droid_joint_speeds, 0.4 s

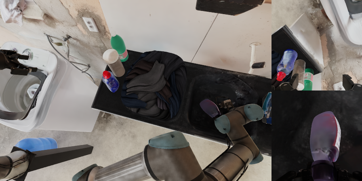R joints 39 -25 61 -122 -86 99, 612 -815 -42, 1 9 -100, 51 -86 -7, 45. L joints 69 -96 112 -136 -95 10, 550 210 409, 43 -26 -87, 53 85 1, 88. Camera 389 -446 960, 26 20 -94, 28 -95 -13

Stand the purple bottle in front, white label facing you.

[0.03, -0.10, 0.06, -0.01, -0.07, 0.04, 0.94, 0.00, 0.00, 0.00, 0.00, 0.00, 0.00, 0.00]
